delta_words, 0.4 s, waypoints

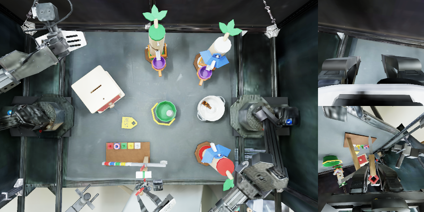R -43 670 -289, -62 65 43, -75 -35 -56, 17. L -309 648 295, -12 77 63, 98 1 18, 34. Camera 852, 3 100 6, 100 -3 0

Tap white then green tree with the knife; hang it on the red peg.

R right 9 down 19 away 2 tipnear 5 cw 6 tipright 7 close 15 L right 0 tipaway 0 open 1
